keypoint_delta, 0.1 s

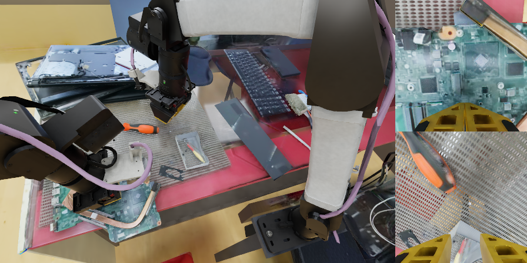R -21 383 335, -3 100 -3, 54 4 84, 25. L -121 434 151, 28 96 8, 35 -3 -94, 0. Camera 463, 10 79 60, 99 -13 0

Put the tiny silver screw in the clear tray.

R499518500511502507502499502 L500490505507498508507497508
